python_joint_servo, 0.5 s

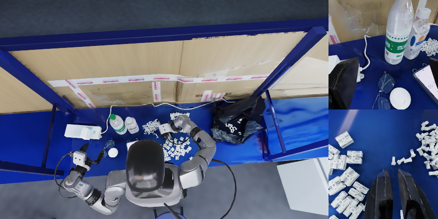R joints -50 -40 54 20 16 -2 66, 242 -41 28, -22 66 -72, 95 31 0, 11. L joints 17 20 75 -39 -21 46 -80, 163 281 181, 89 -36 -29, -37 -93 4, 80. Camera -34 -40 1026, 40 -2 -91, -7 -100 0
right.servo_j([-0.865, -0.699, 0.942, 0.349, 0.271, -0.041, 1.146])
right.gripper.move(0.011)
left.servo_j([0.305, 0.347, 1.301, -0.689, -0.370, 0.810, -1.394])
left.gripper.move(0.080)

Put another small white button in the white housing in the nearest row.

right.servo_j([-0.839, -0.667, 0.926, 0.423, 0.296, -0.089, 1.136])
right.gripper.move(0.010)
